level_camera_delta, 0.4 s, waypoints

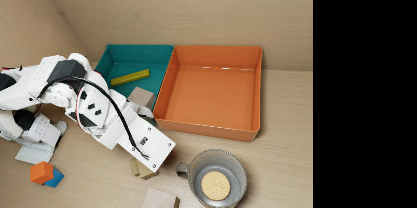R -115 310 153, 16 99 -6, -68 6 -73, 48. Camera 402, -20 82 54, 97 24 0

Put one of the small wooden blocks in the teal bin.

R489540474508553513499
